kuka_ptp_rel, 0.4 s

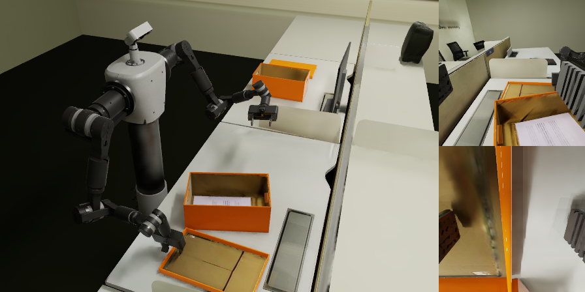R joints -98 74 117 -111 35 113 80, 359 -440 24, 1 27 -96, -100 4 0, 80. L joints -118 -86 111 -97 -86 61 58, 599 90 428, 16 -99 0, -98 -16 -8, 80. Camera 963 -1468 1380, -29 77 -56, 94 35 0

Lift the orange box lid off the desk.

R: PTP_REL {A1 0.00, A2 0.00, A3 0.00, A4 0.00, A5 0.00, A6 0.00, A7 -0.32}
R: GRIP(21.6)
L: PTP_REL {A1 0.07, A2 -0.97, A3 -1.03, A4 0.25, A5 0.53, A6 1.27, A7 32.45}
